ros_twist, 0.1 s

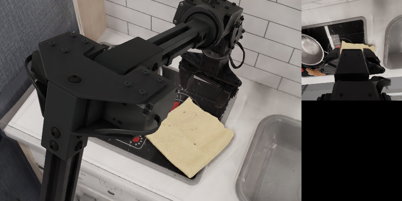R 367 -29 63, -7 3 -100, -12 -99 -2, 56. Camera -4 -128 598, 49 26 -83, 46 -89 0

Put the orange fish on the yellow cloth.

twist: {linear: {x: -0.035, y: 0.058, z: 0.006}, angular: {x: -0.02, y: -0.05, z: -0.80}}
gripper: {position: 0.056}
